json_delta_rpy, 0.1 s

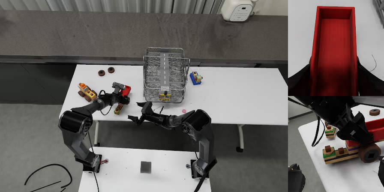R 283 83 95, 38 90 -21, 89 -42 -16, 99. L 388 173 71, 56 -18 -80, -30 -95 1, 52. Camera -130 -2 938, 52 3 -85, 5 -100 -1

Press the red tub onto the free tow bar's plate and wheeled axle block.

{"right": {"grip": 1.00}, "left": {"position": {"x": -0.5, "y": -0.8, "z": 0.1}, "rotation": {"roll": 0.1, "pitch": 0.1, "yaw": -0.3}, "grip": 0.38}}
